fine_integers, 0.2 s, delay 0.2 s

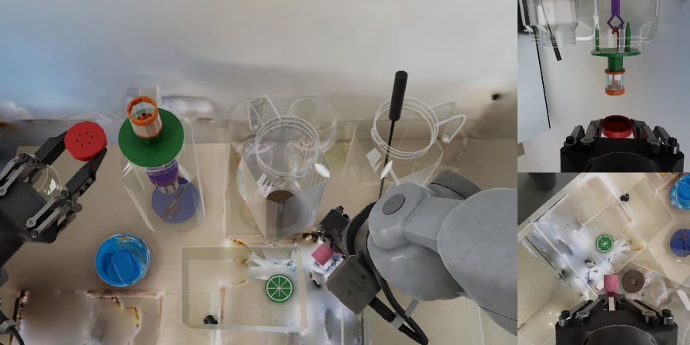R 355 -139 168, 27 13 -95, 61 74 28, 10. L 425 150 340, 68 -69 25, 71 70 0, 43. Camera 115 -36 962, 40 -1 -92, -2 -100 0
35471,-13939,16812,10138,27286,3221,998,42501,14993,33994,5183,12424,-6742,4331

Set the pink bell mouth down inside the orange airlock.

38078,-5304,23760,2363,26807,3805,464,42501,14993,33994,5169,12420,-6745,2972
